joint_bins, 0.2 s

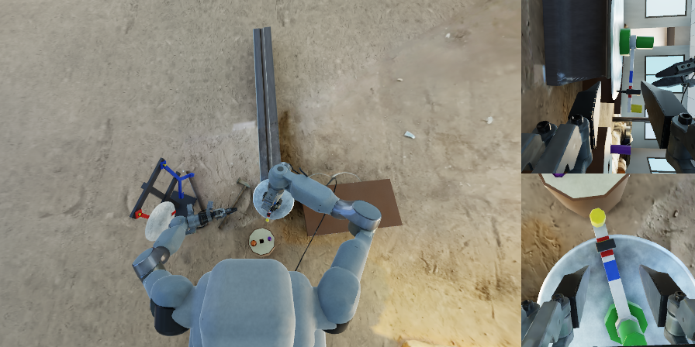R joints -4 60 -52 85 -15 10 -81, 391 -56 219, -21 13 -97, 46 89 2, 44. L joints 44 -56 26 -37 -84 34 74, 401 122 151, 29 -95 -7, 0 -7 100, 33. Camera 79 -26 1516, 36 1 -93, 0 -100 -1

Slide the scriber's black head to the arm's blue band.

135 137 115 130 120 136 121 113 128 128 128 128 128 128 128 85
